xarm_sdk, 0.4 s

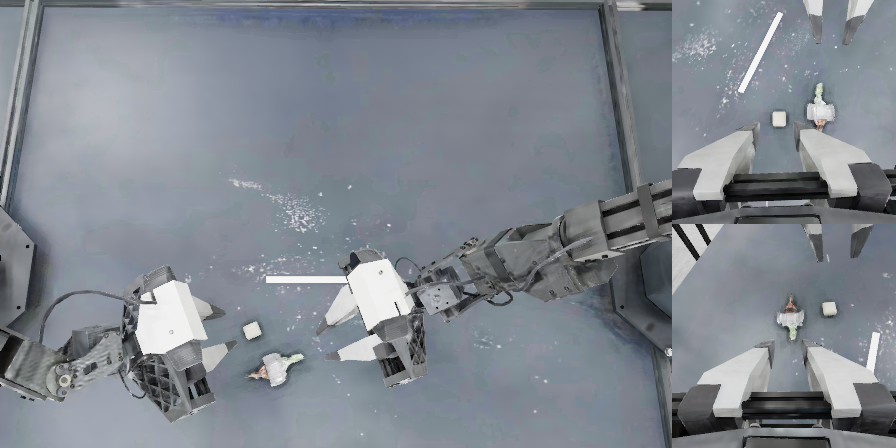R -84 -11 70, -32 78 -54, 94 34 -6, 25. L -73 119 78, 28 -63 -72, -91 -41 0, 32. Camera -161 -6 795, 29 -1 -96, 0 -100 1
right.set_servo_cartesian([-83.7, -11.2, 69.9, -173.5, -57.3, 104.7])
right.set_gripper_position(343)
left.set_servo_cartesian([-73.1, 118.8, 77.7, 179.7, -43.7, -65.7])
left.set_gripper_position(436)

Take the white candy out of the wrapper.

right.set_servo_cartesian([-81.7, -11.4, 73.3, -173.7, -57.6, 104.4])
right.set_gripper_position(355)
left.set_servo_cartesian([-74.9, 119.9, 78.6, 179.6, -44.0, -66.3])
